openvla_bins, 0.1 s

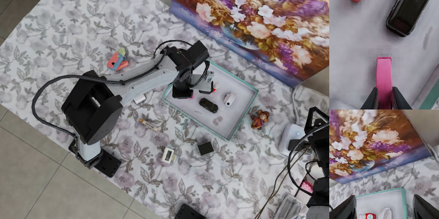R 406 21 522, 13 -80 58, 66 51 55, 58. L 82 -67 736, 26 27 93, -7 96 -26, 15. Camera 769, -1 -19 -98

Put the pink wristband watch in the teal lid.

128 128 128 128 128 128 150 128 128 128 127 128 129 94
